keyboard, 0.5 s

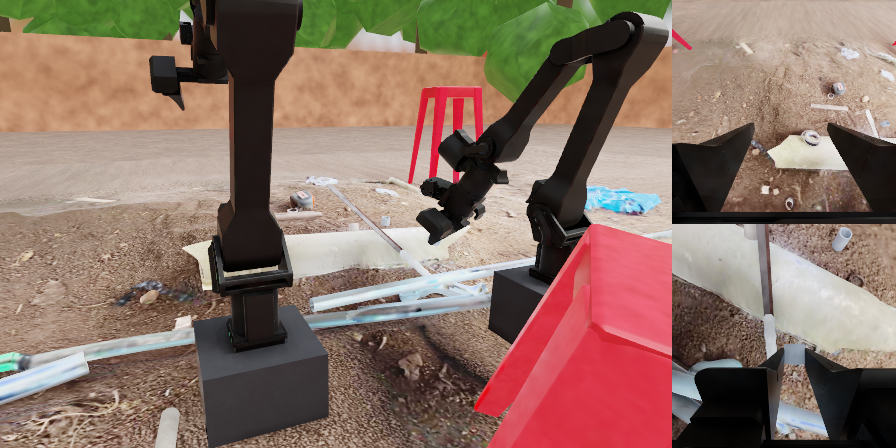R 214 271 887, -36 84 40, 69 -6 73, 18. L -230 -5 812, -29 64 71, 93 1 37, 86. Camera 372, 0 26 97, 100 0 0

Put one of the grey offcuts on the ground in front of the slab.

R> d24 f26 w5 q3 j1 x18
